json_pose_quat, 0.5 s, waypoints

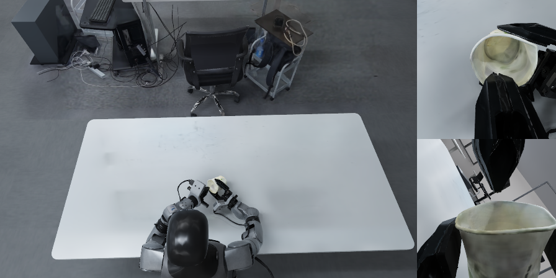R 332 -67 92, 67 72 18, 23 -43 87, 65. L 306 -41 109, 67 -58 -47, -60 -79 12, 0. Camera -105 -48 1196, 53 0 -85, -1 -100 -1
{"right": {"position": [0.332, -0.067, 0.092], "rotation": [0.104, 0.369, 0.525, 0.760], "gripper": 0.065}, "left": {"position": [0.306, -0.041, 0.109], "rotation": [0.212, 0.821, -0.242, 0.471], "gripper": 0.000}}

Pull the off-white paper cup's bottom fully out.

{"right": {"rotation": [0.103, 0.369, 0.526, 0.759], "gripper": 0.061}, "left": {"position": [0.294, -0.030, 0.118], "rotation": [0.216, 0.822, -0.241, 0.468]}}
